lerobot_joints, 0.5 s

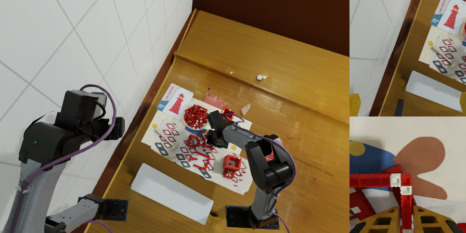R joints 24 121 64 -32 3 39, 323 -177 35, 6 -3 -100, -26 -96 2, 8. L joints -16 77 99 -84 -7 -15, 269 252 409, 48 -1 -88, 0 -100 1, 93. Camera 75 21 997, 36 1 -93, 5 -100 1
{"right_j1.pos": 23.7, "right_j2.pos": 120.5, "right_j3.pos": 64.3, "right_j4.pos": -31.6, "right_j5.pos": 2.9, "right_j6.pos": 38.9, "right_grip.pos": 9, "left_j1.pos": -16.1, "left_j2.pos": 76.9, "left_j3.pos": 98.8, "left_j4.pos": -84.3, "left_j5.pos": -7.2, "left_j6.pos": -14.8, "left_grip.pos": 100}

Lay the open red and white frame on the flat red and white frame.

{"right_j1.pos": 23.0, "right_j2.pos": 121.9, "right_j3.pos": 64.3, "right_j4.pos": -30.9, "right_j5.pos": 2.0, "right_j6.pos": 37.8, "right_grip.pos": 3, "left_j1.pos": -16.1, "left_j2.pos": 76.9, "left_j3.pos": 98.8, "left_j4.pos": -84.3, "left_j5.pos": -7.2, "left_j6.pos": -14.8, "left_grip.pos": 100}
